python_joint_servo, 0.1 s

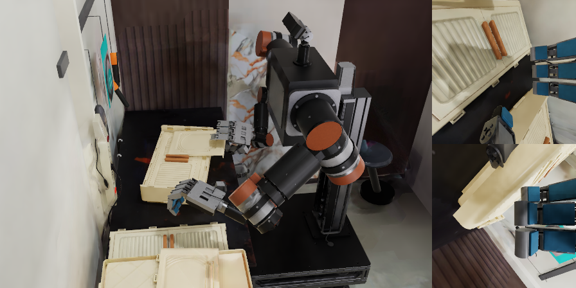R joints 100 -80 0 54 -124 -89 -96, 310 -239 105, 72 -57 -40, -50 -3 -86, 0, tips -100 -70 133, -88 -95 125, -49 -84 85, -25 -100 80. L joints -146 -69 34 94 69 -81 49, 447 237 133, 27 -20 -94, 96 2 27, 56, tips -100 60 138, -109 131 141, -81 146 139, -50 154 133. Camera 501 1559 1322, -9 -82 -56, -99 11 0
right.servo_j([1.753, -1.398, -0.005, 0.946, -2.156, -1.546, -1.678])
right.gripper.move(0.000)
right.move_thumb(-0.100, -0.070, 0.133)
right.move_index(-0.088, -0.095, 0.125)
right.move_middle(-0.049, -0.084, 0.085)
right.move_ring(-0.025, -0.100, 0.080)
left.servo_j([-2.545, -1.203, 0.593, 1.634, 1.212, -1.411, 0.848])
left.gripper.move(0.056)
left.move_thumb(-0.100, 0.060, 0.138)
left.move_index(-0.109, 0.131, 0.141)
left.move_middle(-0.081, 0.146, 0.139)
left.move_ring(-0.050, 0.154, 0.133)

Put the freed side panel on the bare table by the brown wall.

right.servo_j([1.754, -1.376, 0.004, 1.014, -2.159, -1.515, -1.712])
right.move_index(-0.088, -0.095, 0.124)
left.servo_j([-2.543, -1.200, 0.589, 1.634, 1.215, -1.408, 0.849])
